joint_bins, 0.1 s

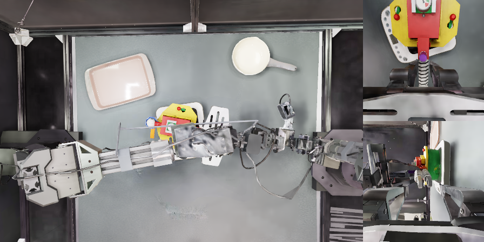R joints -23 26 75 -14 -96 88, 82 -131 98, 16 98 -8, -1 -7 -100, 54. L joints 11 41 -33 2 87 16, 94 -40 112, 0 11 -99, 99 -17 -2, 19. Camera 149 -1 773, -3 6 -100, 0 -100 -6

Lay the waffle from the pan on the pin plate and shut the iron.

128 128 128 128 128 128 255 128 128 128 128 128 128 73
